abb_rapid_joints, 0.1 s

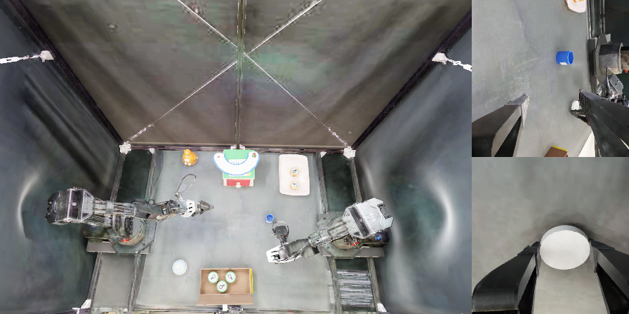R joints 20 4 43 0 43 99, -101 -199 16, -1 1 -100, 18 -98 -1, 39. L joints 11 -18 65 -24 -17 -57, 82 120 140, 24 -83 -50, -7 -53 85, 44. Camera -212 17 1258, 43 -1 -90, 1 -100 1
T_ROB_R: MoveAbsJ [20.0,4.1,43.3,-0.2,42.6,98.8], vmax, fine, tool0;
T_ROB_R: g_MoveTo 39.2;
T_ROB_L: MoveAbsJ [10.6,-17.9,65.1,-24.1,-17.3,-57.2], vmax, fine, tool0;
T_ROB_L: g_MoveTo 44.4;

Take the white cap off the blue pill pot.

T_ROB_R: MoveAbsJ [20.3,4.3,44.2,-0.5,42.1,99.1], vmax, fine, tool0;
T_ROB_R: g_MoveTo 28.1;
T_ROB_L: MoveAbsJ [14.4,-9.4,66.1,-34.3,-37.2,-39.2], vmax, fine, tool0;
